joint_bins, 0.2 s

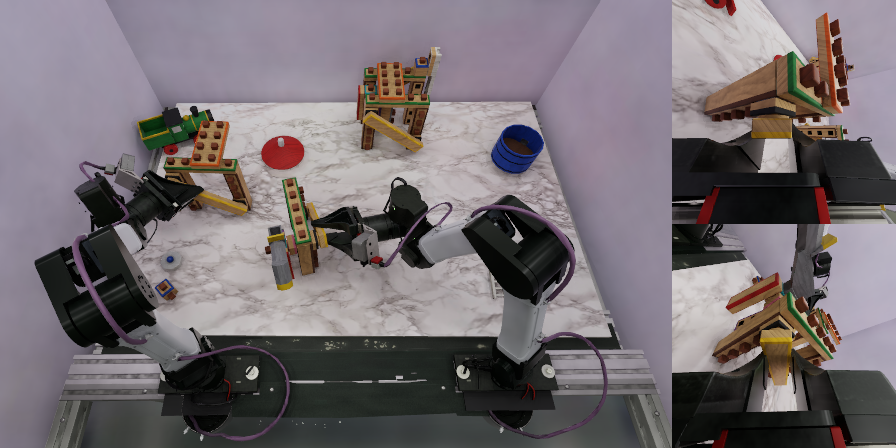R joints 38 112 46 64 -63 -56, 269 79 126, -20 98 -3, 59 14 80, 31. L joints 32 94 43 21 56 -30, 381 373 117, 85 -44 -28, -4 -59 81, 31. Camera -107 49 848, 48 -1 -88, -1 -100 0

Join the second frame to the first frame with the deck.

128 128 128 128 128 128 61 128 129 127 132 129 126 206
